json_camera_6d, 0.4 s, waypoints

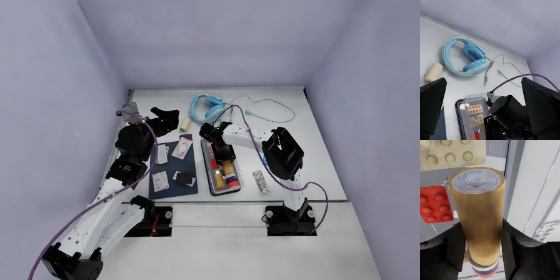R 79 108 881, 14 39 91, 96 -29 -3, 42. L -163 -92 665, 17 -85 51, 77 -21 -60, 96. Camera 846, 0 -51 -86
{"right": {"position": [0.079, 0.108, 0.881], "rotation": [-0.250, -0.876, 0.413, 0.958, -0.287, -0.029], "gripper": 0.042}, "left": {"position": [-0.163, -0.092, 0.665], "rotation": [-0.615, -0.492, -0.617, 0.771, -0.207, -0.603], "gripper": 0.096}}

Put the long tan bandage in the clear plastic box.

{"right": {"position": [0.083, 0.109, 0.881], "rotation": [-0.240, -0.889, 0.389, 0.959, -0.280, -0.047], "gripper": 0.029}, "left": {"position": [-0.163, -0.092, 0.664], "rotation": [-0.615, -0.492, -0.617, 0.771, -0.207, -0.603], "gripper": 0.096}}
